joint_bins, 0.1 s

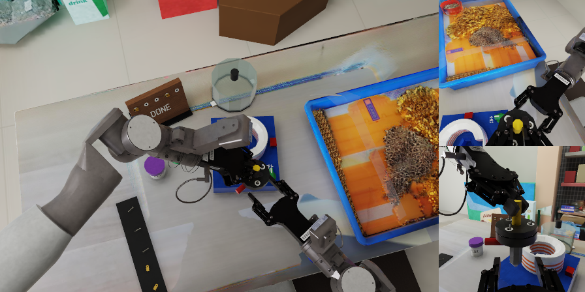R joints -43 19 -8 -120 5 -17 5, 346 -131 141, 91 41 0, 41 -91 -1, 50. L joints -77 25 83 -84 -48 20 -59, 371 -119 222, -30 -76 -58, -93 36 1, 13. Camera 160 26 985, 34 -11 -93, -31 -95 0

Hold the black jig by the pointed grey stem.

131 127 127 129 127 130 128 183 128 128 128 128 128 128 128 0
